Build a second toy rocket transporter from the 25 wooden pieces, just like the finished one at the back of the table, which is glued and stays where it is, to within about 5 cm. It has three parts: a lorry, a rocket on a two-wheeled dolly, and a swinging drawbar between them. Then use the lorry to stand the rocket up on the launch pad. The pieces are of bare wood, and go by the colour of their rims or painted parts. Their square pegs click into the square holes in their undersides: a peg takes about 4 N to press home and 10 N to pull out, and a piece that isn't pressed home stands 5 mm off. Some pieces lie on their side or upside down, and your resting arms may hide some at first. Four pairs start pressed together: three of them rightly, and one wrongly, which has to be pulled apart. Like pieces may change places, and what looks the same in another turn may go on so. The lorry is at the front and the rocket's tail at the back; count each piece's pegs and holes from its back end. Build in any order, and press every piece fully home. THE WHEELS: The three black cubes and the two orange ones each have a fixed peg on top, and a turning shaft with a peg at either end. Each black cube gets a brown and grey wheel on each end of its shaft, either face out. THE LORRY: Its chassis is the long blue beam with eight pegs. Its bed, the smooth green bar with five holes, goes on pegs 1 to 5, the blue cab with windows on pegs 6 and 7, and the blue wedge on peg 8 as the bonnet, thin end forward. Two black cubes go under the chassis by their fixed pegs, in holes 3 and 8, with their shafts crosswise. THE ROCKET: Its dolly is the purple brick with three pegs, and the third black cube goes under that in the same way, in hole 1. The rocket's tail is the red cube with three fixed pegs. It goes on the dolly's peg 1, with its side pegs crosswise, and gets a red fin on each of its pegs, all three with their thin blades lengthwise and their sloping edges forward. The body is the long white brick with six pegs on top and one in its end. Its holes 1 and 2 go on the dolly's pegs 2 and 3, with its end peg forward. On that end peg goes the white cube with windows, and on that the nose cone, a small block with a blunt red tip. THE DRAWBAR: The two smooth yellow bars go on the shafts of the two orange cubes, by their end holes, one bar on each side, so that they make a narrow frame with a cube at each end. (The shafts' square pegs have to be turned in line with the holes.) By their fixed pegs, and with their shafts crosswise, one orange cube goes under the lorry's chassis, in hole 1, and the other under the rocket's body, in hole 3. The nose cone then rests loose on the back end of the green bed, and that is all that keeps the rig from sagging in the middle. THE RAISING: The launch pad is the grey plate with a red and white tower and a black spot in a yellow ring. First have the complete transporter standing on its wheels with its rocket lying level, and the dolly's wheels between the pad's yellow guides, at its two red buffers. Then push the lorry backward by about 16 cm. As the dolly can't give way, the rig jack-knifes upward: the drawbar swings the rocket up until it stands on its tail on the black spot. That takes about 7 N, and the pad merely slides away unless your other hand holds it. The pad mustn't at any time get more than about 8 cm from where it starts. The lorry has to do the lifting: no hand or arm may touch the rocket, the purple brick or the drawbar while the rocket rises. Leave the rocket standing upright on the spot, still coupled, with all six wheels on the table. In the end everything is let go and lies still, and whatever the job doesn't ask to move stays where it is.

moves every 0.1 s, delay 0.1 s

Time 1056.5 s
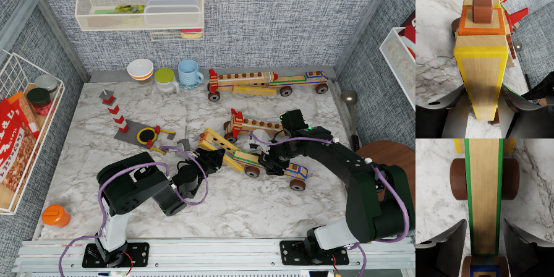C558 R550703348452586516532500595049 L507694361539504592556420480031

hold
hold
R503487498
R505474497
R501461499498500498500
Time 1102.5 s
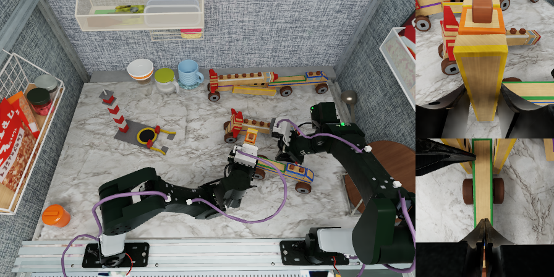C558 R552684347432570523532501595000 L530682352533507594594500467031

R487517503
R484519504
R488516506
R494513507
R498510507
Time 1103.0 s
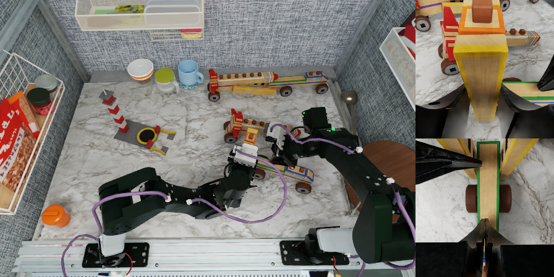C558 R548690346431570521531502595000 L530681352533507594594499467031

R499509505
R501511501500502497500
R502512499498502497500
R504513497497502496500
R504513497497501495500
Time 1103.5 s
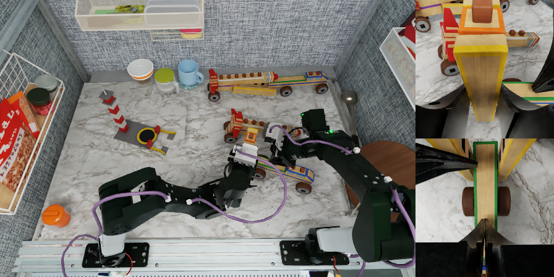C558 R548692347431569522532502595000 L530681352533507594594499467031

R504513497497501495500
R504513497497501495500
R505513496497501495500
R507513496497501495500
R508513496497501495500
R509513495497501495500
R509513494497501495500
R510513494497501495500
R512513493497501495500
R513513493497501495500
R512513493497501495500
R511513493497501494500
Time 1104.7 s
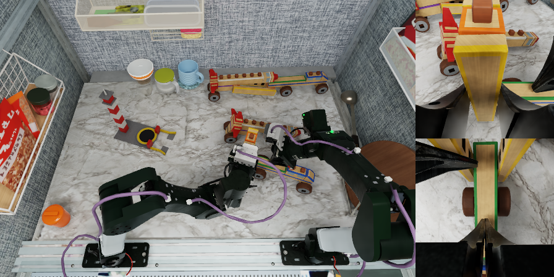C558 R548692347430568522532502595000 L530681352534507594594499466031

R510513494497501494500
R510513494497501494500
R510513494496501494500
R510513494496501494500
R510513494496502494500
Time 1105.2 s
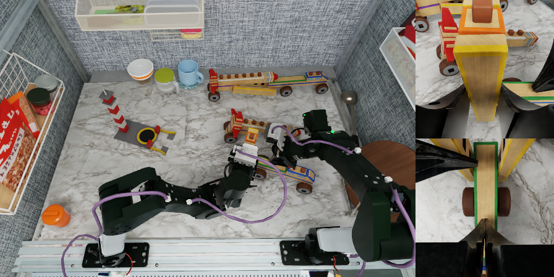C558 R549692347430568522531502595000 L530681352534507594594498466031

R510513494496502494500
R510513494496502494500
R510513494496502494500
R510513494496502494500
R510513494496502494500
R510513494496502494500
R509512494496502495500
R509512494496502495500
R509512494496502495500
R509512494496502495500
R509512494496502495500
R509512494496502494500
R509512494496502494500
R509512494496502494500
R509512494496502494500
R509512494496502494500
R508511494496502494500 L500502500
R508511495496502494500 L500504500
R507511495497502494500 L500505500
R507510495497502494500 L500507501500499501490
R506510495496501495500 L500508501
R506509495496501495500 L499508501
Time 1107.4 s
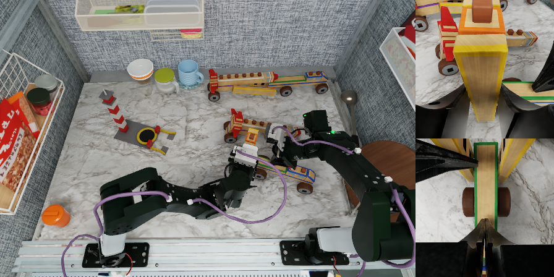C558 R549692347430568522531502595000 L531682352534507594594498466031

R505508495496501495500 L499509501499498502490
R505507496497501495500 L499510501
R505507496497501496500 L499511501499498502490
R504506496497501496500 L499512501499498503490
R504506496497501496500 L498511501498498503490
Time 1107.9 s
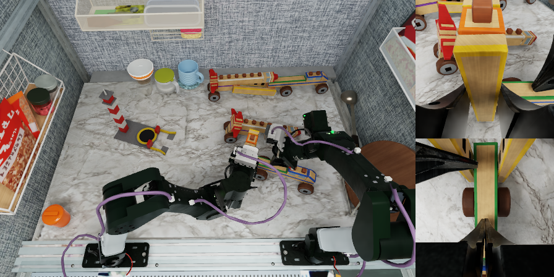C558 R549693347431569522532502595000 L531683352535506594594497465031

R503505496498501497500 L498510501498498503490
R502505496498501497500 L498509502498498503490
R502505496497501497500 L498509501498498503490
R502505495497501497500 L498509501499498503490
R502505495497501497500 L498509501499498503490
R502505495497501497500 L498509501499498503490
R502505495497501497500 L498509502499498503490
R502505495497501497500 L498509502499498503490
R502504496497501497500 L498508502499498503490
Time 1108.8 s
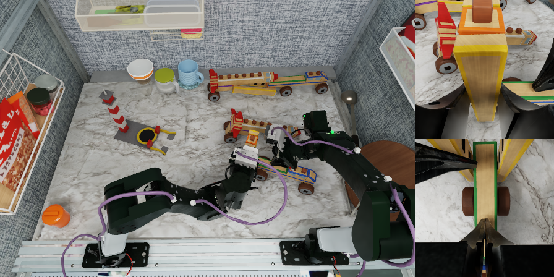C558 R550693346432570522532502595000 L532684351534506594594497466031

R502503497 L497506502499498503490
R502502498 L497506502499499503490
R501502498 L497506502499498503490
R501502498 L497505502499498503490
R501502498 L497505502499498503490
R501502498 L497505502499498503490
R501502498 L497505502499498503490
R501502498 L497505502499498503490
R501502498 L497505502499499503490
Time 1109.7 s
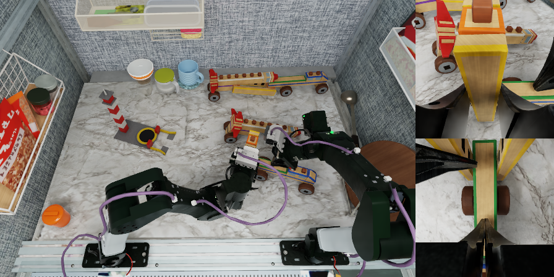C558 R550694346433571522532501595000 L532684351534507594594497466031

R501502498 L497505501499499503490
R502502498 L497505501
R501502498 L497505501
R503502497 L501506500
R505502497 L504507498500499503490
R505502497 L505507498501499503490
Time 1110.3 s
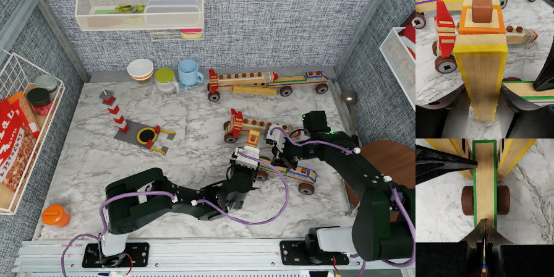C558 R550694346433571522532501595000 L532684352533507594594498467031

R507502495 L505507498
R509502494 L506509497
R509502494 L506508497
R511502493 L506509497499503502490
R512502493 L507510497499503502490
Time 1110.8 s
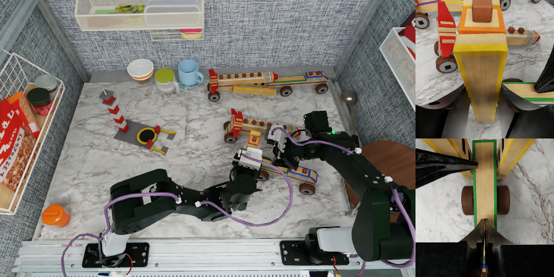C558 R551693346433571522533501594000 L533684351530506595595499470031

R511502493 L506509497499503502490
R510502493 L506510497499503502490
R508503494 L505509497499503502490
R507503494 L504509497499503502490
R506503495 L504509497499502502490
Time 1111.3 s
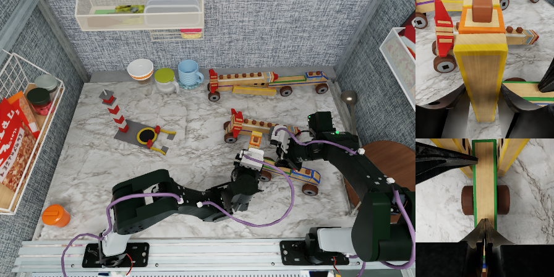C558 R553693345433571523533501594000 L534685351531506595595499469031

R504503495 L503508498499502502490
R504503495 L503508498499502502490
R504503495 L503508498499503502490
R504503495 L503508498499503502490
R504502495 L503508498499503502490
R504503495 L503508498499503502490
R504503495 L503508498499503502490
R504503495 L503508498499503502490
R504503495 L503508498499503502490
R504503495 L503508498499503502490
R503502496 L502508498499503502490
